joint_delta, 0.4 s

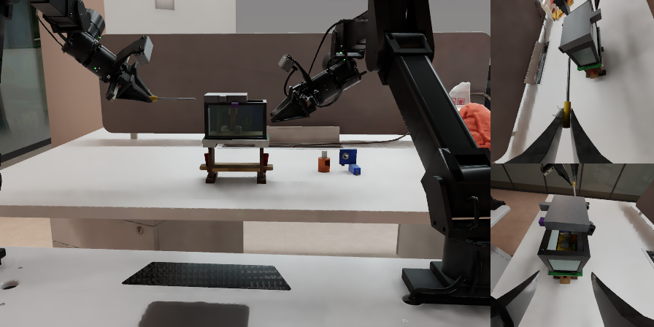R joints 9 143 138 -72 -59 -78, 487 -79 145, -3 86 -51, 100 4 1, 77. L joints 4 109 95 -41 41 86, 476 205 185, 42 -66 -62, -86 -8 -50, 10. Camera -474 -85 264, 97 8 -23, 8 -100 0

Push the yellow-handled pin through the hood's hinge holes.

R500495496494490502501 L484589633451510505490
